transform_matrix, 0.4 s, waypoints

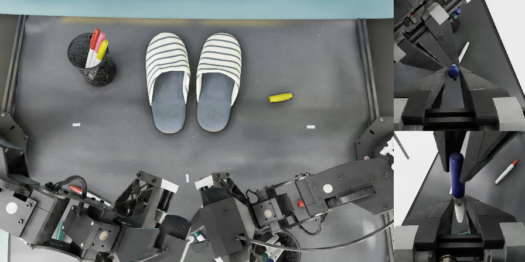R -170 -4 224, -29 77 -57, 94 34 -1, 10. L -173 13 275, -14 -57 -81, -94 34 -8, 12. Camera -159 -21 784, 28 1 -96, 2 -100 -1
right matrix: -0.187 0.940 -0.287 -0.170 0.543 0.342 0.767 -0.004 0.819 -0.012 -0.574 0.224; gripper: 0.010
left matrix: -0.324 -0.936 -0.139 -0.173 -0.748 0.343 -0.568 0.013 0.579 -0.080 -0.811 0.275; gripper: 0.012

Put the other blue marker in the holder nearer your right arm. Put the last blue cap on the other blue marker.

right matrix: -0.182 0.942 -0.283 -0.169 0.532 0.336 0.777 -0.003 0.827 -0.009 -0.562 0.227; gripper: 0.000
left matrix: -0.327 -0.936 -0.129 -0.173 -0.764 0.343 -0.547 0.015 0.556 -0.081 -0.827 0.285; gripper: 0.000
